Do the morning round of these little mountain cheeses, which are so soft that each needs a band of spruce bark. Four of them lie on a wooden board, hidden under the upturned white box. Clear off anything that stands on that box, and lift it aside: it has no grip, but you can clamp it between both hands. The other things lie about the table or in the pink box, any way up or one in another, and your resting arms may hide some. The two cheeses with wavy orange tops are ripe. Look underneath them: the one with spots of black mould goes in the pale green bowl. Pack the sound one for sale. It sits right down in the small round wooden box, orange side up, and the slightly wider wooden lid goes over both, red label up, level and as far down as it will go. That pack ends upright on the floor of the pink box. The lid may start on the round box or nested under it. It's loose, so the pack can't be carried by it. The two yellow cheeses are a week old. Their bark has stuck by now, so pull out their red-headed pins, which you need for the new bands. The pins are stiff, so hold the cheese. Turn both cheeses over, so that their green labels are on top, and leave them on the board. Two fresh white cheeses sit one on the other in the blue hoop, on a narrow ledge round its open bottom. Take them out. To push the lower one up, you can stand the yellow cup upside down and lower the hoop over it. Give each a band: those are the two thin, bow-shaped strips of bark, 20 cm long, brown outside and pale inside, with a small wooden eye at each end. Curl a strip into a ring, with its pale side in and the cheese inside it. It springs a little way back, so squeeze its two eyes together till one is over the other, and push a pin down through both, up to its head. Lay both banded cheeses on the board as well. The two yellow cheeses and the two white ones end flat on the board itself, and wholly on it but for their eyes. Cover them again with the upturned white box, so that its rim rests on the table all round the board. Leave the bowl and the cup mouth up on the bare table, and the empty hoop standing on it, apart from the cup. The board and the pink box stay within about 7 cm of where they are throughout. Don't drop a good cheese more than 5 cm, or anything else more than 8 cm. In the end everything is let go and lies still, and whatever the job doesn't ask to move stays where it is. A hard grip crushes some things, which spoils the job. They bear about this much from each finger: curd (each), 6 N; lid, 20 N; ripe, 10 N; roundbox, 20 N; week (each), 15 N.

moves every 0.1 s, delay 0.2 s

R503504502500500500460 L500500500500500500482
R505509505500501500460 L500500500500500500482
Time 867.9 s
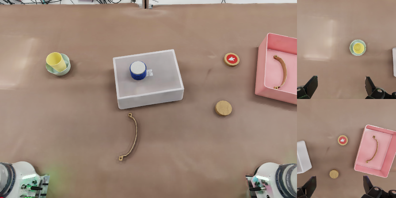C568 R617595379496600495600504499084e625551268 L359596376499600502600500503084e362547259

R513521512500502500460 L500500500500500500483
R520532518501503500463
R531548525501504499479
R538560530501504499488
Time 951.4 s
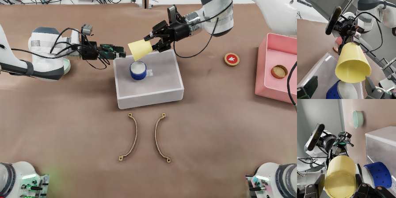C568 R495662370410518462522597495058e619590314 L474668368597524508522438425084e379563291

R496499400524483487490 L506494475503506539500
R493504401524484487490 L511496475503506539500
R489506405525484487490 L515500478503506539500
R486505409526483487490 L517503483503506538500
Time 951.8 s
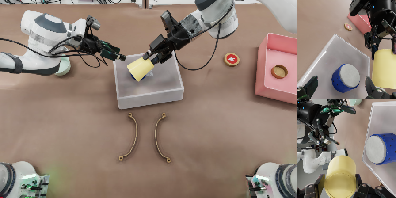C568 R493659341422539450533592521057e616572300 L473668362577564502541453422084e381557279

R483503413526483488490 L518505487503506537500
R480500416526483489490 L516507491503506537500
R481499417526483489490 L514511494502506536482
R483498418525484489490 L513516496501506534482
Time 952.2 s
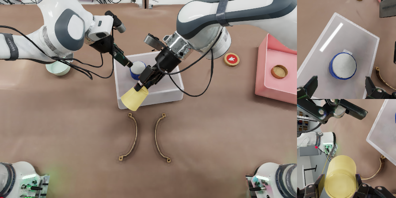C568 R488660316436556448537582542057e610562286 L477667356549587500549472418084e385555274

R490497417525484489490 L511520500500505530482
R496496417525484489490 L509523503500505527500
R507496418525484489490 L507526505500504521500
R514495420525485490490 L505527506500503516500
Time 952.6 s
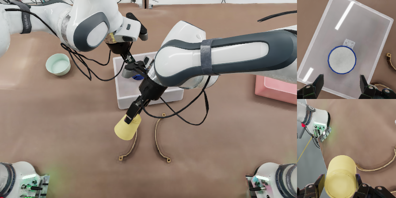C568 R482662289452573452536566565057e605555271 L479669353517599500551491415066e392558275

R522500422526484490490 L504524505500502510500
R527504425527484490490 L502520504500502506500
R526523434529482489490 L501512502499501503500
R523539442530481489490 L500506501
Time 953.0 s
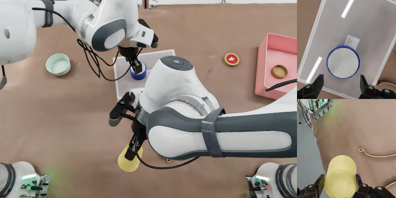C568 R485663262470587461529547583057e604551254 L481676354502600500550499414066e399563279

R514550460526482491490 L500502500
R503540474515486495490 L501502499
R493546479510486496490 L501502498
R486549486506487496490e455525558 L501503498
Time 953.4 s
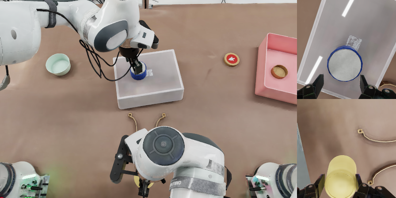C568 R495674247490599489518513598057e604550246 L481677355502600500550499414066e400565280

R484554488505488496490 L501503498
R482549486502490496490 L501503498
R480541487502492497490 L501503498
R479530490500495499490 L501503498
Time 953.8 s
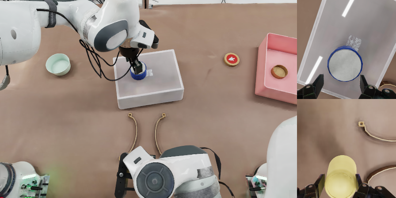C568 R498689246497600501506499600057e595554257 L481677355502600500550500414066e400565280

R480523492500497501490 L501503498
R482516494 L502503499
R483513494 L501503500
R483507493 L501502500
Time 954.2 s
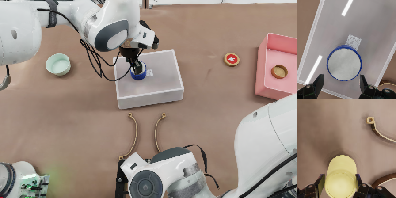C568 R497700244501600502502497600057e587560264 L481677354501600500550499414066e400565280

R483503492
R483501492
R484501492
R484501492
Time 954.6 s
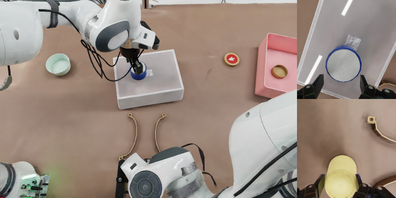C568 R497702245500600503502497600058e585562265 L481678354501600499550499413066e401565280

R486501493
R488501495
R490501496
R492501496
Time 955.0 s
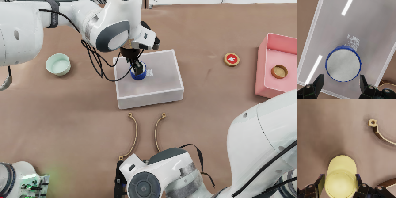C568 R495702244499600503501497600058e584562265 L481678354500600499550499413066e401565280

R494501497
R497501497
R497501498
R498501498
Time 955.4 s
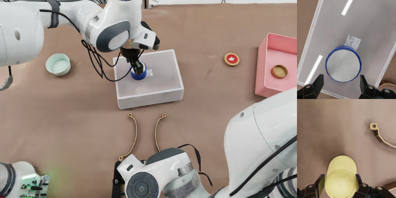C568 R493702243499600502501498600057e583563265 L481678354500600500550499413066e401565280

R498501498
R498501498
R498501498
R498501498
R498501498
R498501498
R499501498
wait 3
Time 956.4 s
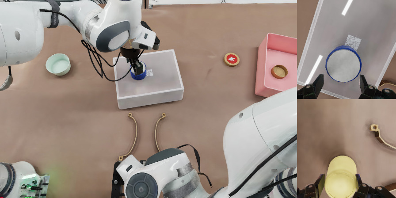C568 R493702243498600502501498600057e583563265 L481678354500600500550500413066e401565280

R500501499500500500514 L500502500500503500518
R500501499500500500513 L500503501500505500518
R500501499500500500513 L501509501500507500518
R501501500500500500511 L502514501500507500507
R501494501 L504519502500505500500
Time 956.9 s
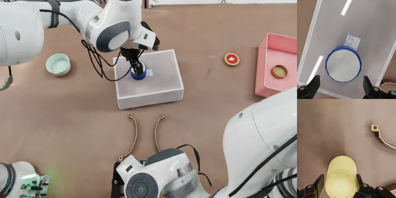C568 R492702243498600502501498600065e583563266 L481678354500600500547500412081e401566280

R500487503 L506522503501503499500
R501472506500501500500 L512519506
R503460508500502500500 L517515508
R510459522501505499500 L518508508
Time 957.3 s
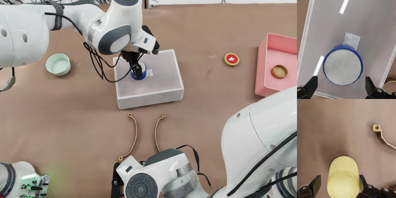C568 R492703242498600501501499600070e583563266 L480683354499600499542500409084e403567281

R518462539502507498500 L517504507
R524469550503508498500 L515502505
R525478541502506498500 L511501503
R529486539502507497500 L508501501
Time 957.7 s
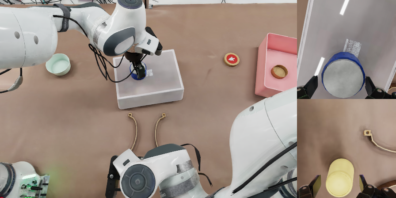C568 R490694249496600500509500600070e587560265 L484686357499600500542500409084e405570283

R530490537502507497500 L505501500
R531491540502509497500 L504501500
R531490544502509498500 L504501499
R530490546502509498500 L504501499
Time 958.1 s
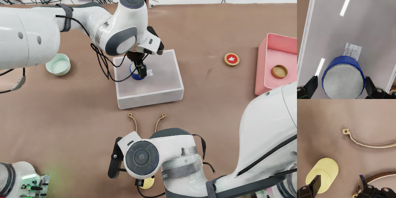C568 R492692258497600501516500599070e591558266 L485686357500600500541500409084e406571283

R530490546502508498500 L504501499
R529491545502508499500 L503501499
R528491543502508499500 L503501499
R528491543501508499500 L503501499
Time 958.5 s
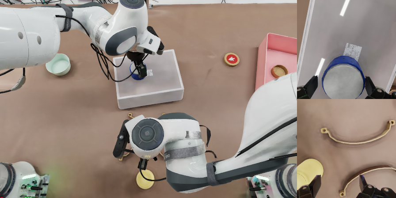C568 R496692271498600501526500597070e594558267 L485686357500600500541500409084e406571283

R527491540501507499500 L503500500
R525491536501506499500 L503500500
R522491527501504499500 L502500500
R520490521501504500500
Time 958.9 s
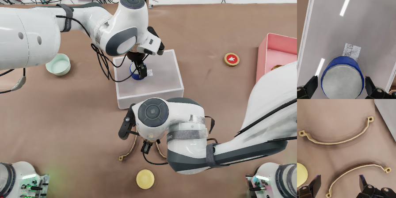C568 R500693283499600501534499594070e596557269 L485686357500600500541500409084e406571283

R517489517501503500500
R516489515
R516489514501502500500
R516489513
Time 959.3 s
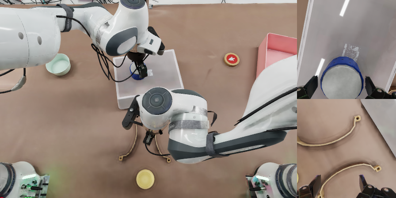C568 R502693290499600501538499592070e597557270 L486686357500600500541500409084e406571283

R515489511
R514489510501501500500
R514489511
R514489511501501500500
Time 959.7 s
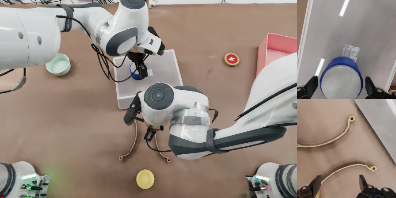C568 R503693293499600502540499592070e597557271 L486686357500600500541500409084e406571283

R513488509
R513488506
R512488504
R511488503
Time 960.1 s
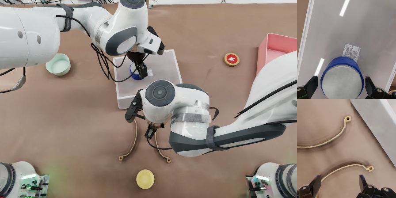C568 R504693295499600502542499591070e597557271 L486686357500600500542500409084e405571284

R511488503
R511488503
R511488503
R511488503
R512489503
R511491502
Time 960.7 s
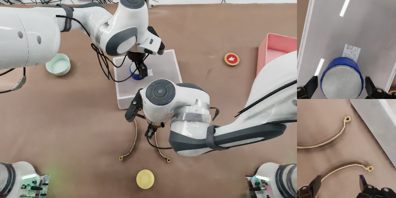C568 R504693295499600501542499591070e598557270 L486686357500600500542500409084e405571284

R509494500
R506497498
R504498497
R503499497
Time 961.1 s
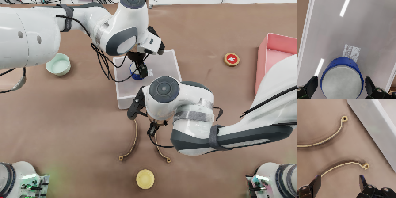C568 R506691296499600502541498591070e599556268 L486686357500600500542500409084e405571284

R503498497
R502498497
R502498497
R502498497
R502498498
R502498497
R502498498
R502498498
R502498498
R502498499
R502498499
R502499500
hold
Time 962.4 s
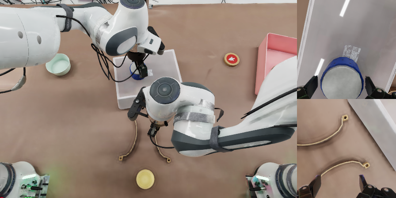C568 R507691296499600502541498591070e600555267 L486686357500600500542500409084e405571284

hold
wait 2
R501494500 L500500500500500500488
R500489500500498501500 L500500500500500500488
R508487513500497502500 L500500500500500500488
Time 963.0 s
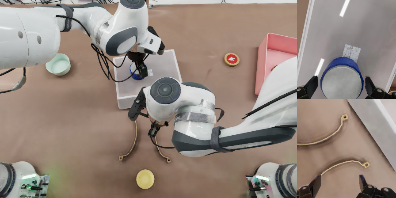C568 R507690296499600502541498591070e600555267 L486686357500600500542500409084e405571284

R516486526501497502500
R527489546502491508500
R533493560502486513500
R538496570503483516500
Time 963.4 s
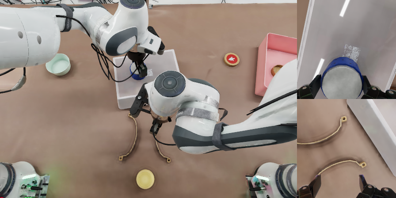C568 R509687299497600501538500593070e602554265 L486686357500600500542500409073e405571284

R542499574504483515500
R541500574504484515500
R537499572503485514500
R534499571503485514494 L500495500
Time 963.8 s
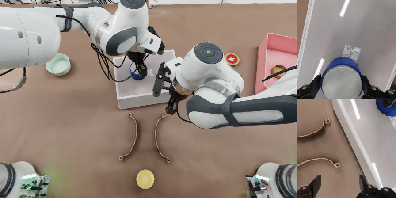C568 R521686320481598500522504598070e608551263 L486686357500600500542500409073e405571284

R531499571502484515494 L500489500
R524501569501483516494 L502479488500501500500
R518502569499482518500 L505470476500502500500
R511505563497484517500 L510469451500504501500
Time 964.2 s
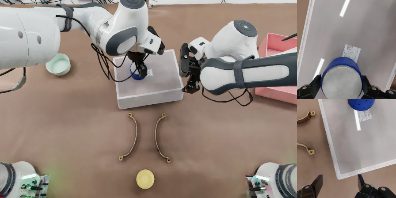C568 R537685341469595501505501600064e614552267 L486685357500600500542500409073e405571283

R506507559496486516500 L512470428499505501500
R499512547496490514500 L513477410499506501500
R495516537497493511500 L512484402499506501500
R491518523497495508500 L512487403500506501500
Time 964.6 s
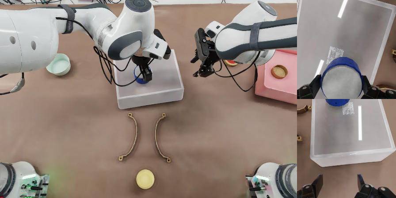C568 R547685358458591497489499599064e621555278 L492680346501600500538500408073e405568279

R489518514497496506500 L514489408501506500500
R490514509497497504500 L517490412501506500500
R492511508498498502500 L520491415501506499500
R494508509e500510515 L517491415501506499500
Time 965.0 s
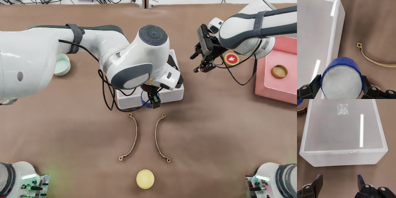C568 R547688364452587494485499599064e626559286 L500678317500600499532499405073e404562270

R494507509 L514491415501506499500
R494507509 L502490414501506499500
R494507508 L493489413502506499500
R493507507 L478489414502506499500
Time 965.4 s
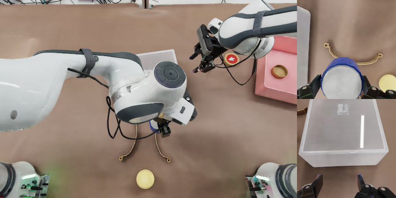C568 R547689364451587493484499599064e626560287 L509678287500600498525499403073e404560262

R493507507 L466488416502505499500
R493507507 L458490423502506499500
R494507507 L454492430502506499500
R494508507 L457499443502504499500
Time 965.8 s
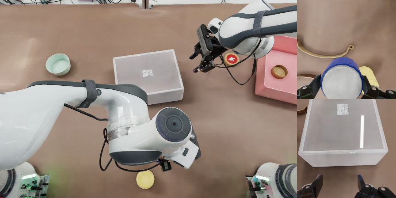C568 R547689364451587493484499599064e626560287 L506678264500600498519499402073e402557255

R494507506 L462506453501503499500
R494507504 L472514471
R495507504 L481521486
R495507504 L488519496
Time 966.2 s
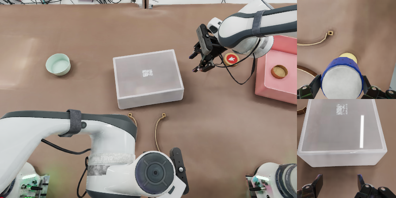C568 R547689365451587494484498599064e626560287 L497680245499600500513500401073e396553249

R495507504 L492515500
R495507504 L495509501
R495506504 L496503502
R497505504 L497500503
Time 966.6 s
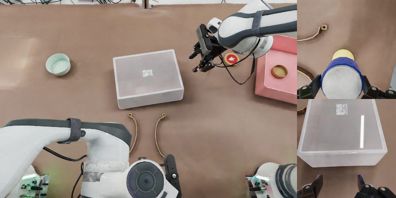C568 R546689365451587493484499599064e626561288 L494686242500600499513499401073e396553249

R499503502 L497498503
L497497503
L496497503
R501498499 L496497503
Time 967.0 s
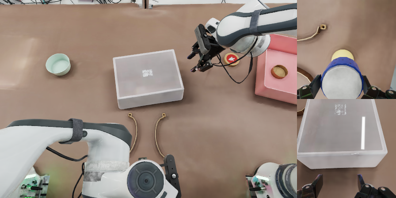C568 R545691366450586491484500599064e626563291 L494687242500600499513499401073e397554249

R502498499 L496497503
R502498499 L496497503
R502498499 L496497503
R502498499 L496497503
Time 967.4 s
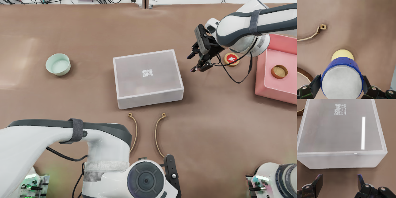C568 R545691366450586491483500599064e626563291 L494687242500600499513499401073e397554249

R502498499 L496497503
R502498499 L496497502
R502498499 L497496501
R501498499 L497496500
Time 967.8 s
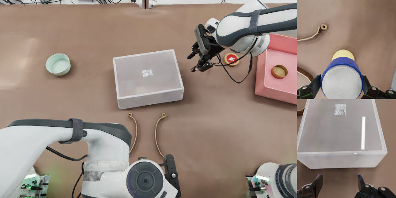C568 R545691366450586491483500599064e626563291 L494687243500600499513499401073e397554249

R501498499 L498497499
R501498499 L498498499
R501498499 L499498499
R501498499 L499498499
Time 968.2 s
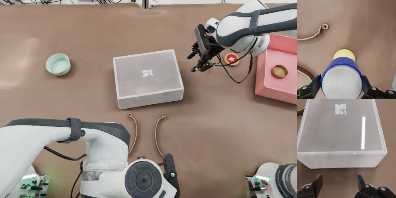C568 R545691366450586491483500599064e626563291 L493686243500600500514500401073e396553249

R501498499 L499498499
R501498498 L499498499
R501498498 L499498499
R501498498 L499498499
R501498498 L499498499
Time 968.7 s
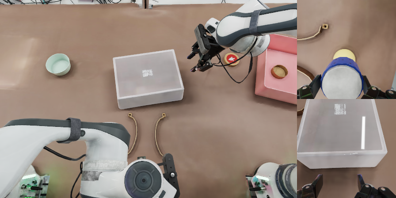C568 R545691366450586491483500599064e626563291 L493686243500600500514500401073e396553249

R501498498
R501499498
R501499498
R501500498
R501501498
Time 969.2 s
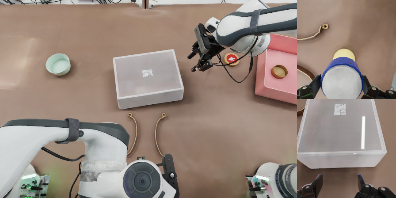C568 R545690366451587492483500599064e626563291 L493686243500600500513500401073e395553249

R501501498
R501501498
R501501498 L502503500
R501501498 L503504500
R501501498 L504506500
R501501498 L504507501
L504507500
L504507500
L505507500
